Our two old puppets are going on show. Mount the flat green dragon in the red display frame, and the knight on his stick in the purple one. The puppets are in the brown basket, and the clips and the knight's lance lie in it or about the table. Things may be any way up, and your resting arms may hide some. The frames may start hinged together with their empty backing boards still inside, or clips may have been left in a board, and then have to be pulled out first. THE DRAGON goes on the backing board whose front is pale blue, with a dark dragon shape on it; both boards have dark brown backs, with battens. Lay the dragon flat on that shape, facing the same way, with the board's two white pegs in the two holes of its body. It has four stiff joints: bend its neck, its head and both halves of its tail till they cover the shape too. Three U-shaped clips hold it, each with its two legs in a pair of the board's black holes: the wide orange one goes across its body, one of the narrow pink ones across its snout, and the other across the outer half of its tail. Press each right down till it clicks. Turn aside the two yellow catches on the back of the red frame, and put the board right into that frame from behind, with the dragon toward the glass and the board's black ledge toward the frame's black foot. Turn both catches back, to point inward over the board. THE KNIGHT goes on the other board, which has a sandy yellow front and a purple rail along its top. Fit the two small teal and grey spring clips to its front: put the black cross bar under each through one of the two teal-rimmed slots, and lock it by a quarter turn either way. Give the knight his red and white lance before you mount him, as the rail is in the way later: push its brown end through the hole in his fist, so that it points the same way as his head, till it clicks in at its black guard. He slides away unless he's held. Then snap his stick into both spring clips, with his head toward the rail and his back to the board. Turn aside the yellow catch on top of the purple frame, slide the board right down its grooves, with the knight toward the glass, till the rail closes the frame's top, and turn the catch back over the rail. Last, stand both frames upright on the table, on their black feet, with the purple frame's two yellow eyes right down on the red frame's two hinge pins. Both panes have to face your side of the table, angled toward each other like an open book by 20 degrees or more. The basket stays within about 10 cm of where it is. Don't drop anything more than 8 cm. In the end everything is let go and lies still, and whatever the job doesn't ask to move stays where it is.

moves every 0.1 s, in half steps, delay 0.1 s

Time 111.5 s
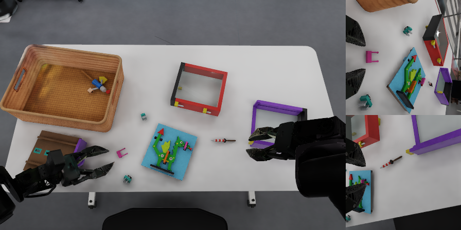C567 R557681301455588516465499406032e611635215 L451713299576550541548499412042e371618223

L511508513
L517506512
L511506511
L507504509
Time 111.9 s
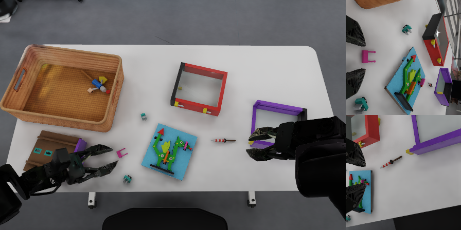C567 R557681301455588516465499406032e611635215 L454715300576550541548499412042e373620224

L507504509
L507504509
L509506509
L507504509
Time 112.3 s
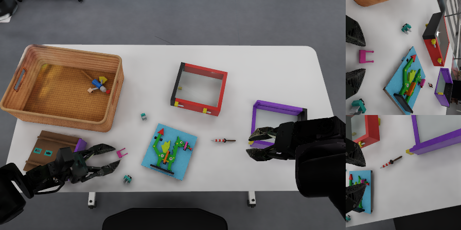C567 R557681301455588516465499406032e611635215 L456716301576550541548499412042e373622225

L503502506502500502460
L500500504502500502460
L500498502500500500468
L500498502500500500477
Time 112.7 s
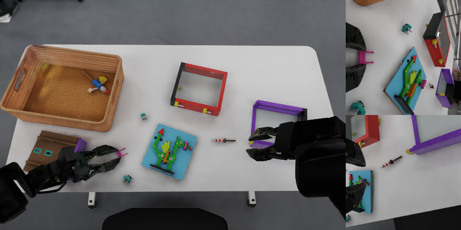C567 R557681301455588516465499406032e611635215 L456717302576550542548500413025e374622225

L500498502500500500477
L500498502500500500477
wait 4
L502470500502502502490
L504442500504504504490
L509444507511514509490
L518466506517524516490
